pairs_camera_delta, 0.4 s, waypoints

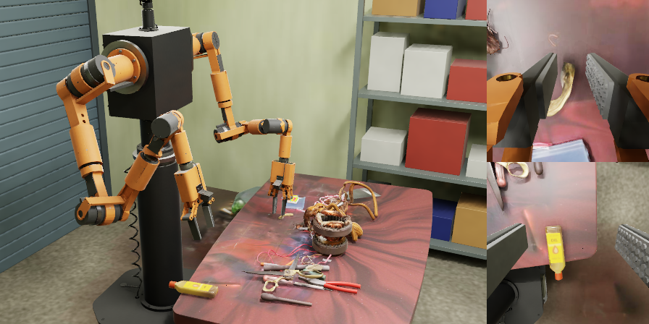R -107 196 1542, 23 94 24, -39 31 -86, 73. L 135 186 2125, -8 98 20, -88 -16 44, 27. Camera 939, 0 -94 -34

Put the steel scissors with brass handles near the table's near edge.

L: position x=+0 y=-11 z=-4 rotation rx=-0.4 ry=-0.2 rz=+0.0 grip=+1
